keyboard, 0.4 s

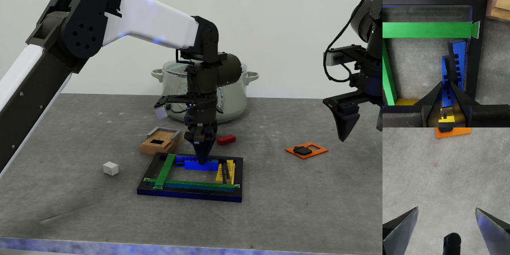R 301 247 611, 2 97 25, 94 -11 33, 78. L 23 343 693, 1 100 -1, 14 1 99, 9. Camera 368, 0 37 93, 100 0 0

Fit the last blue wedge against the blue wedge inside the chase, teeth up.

L> z15
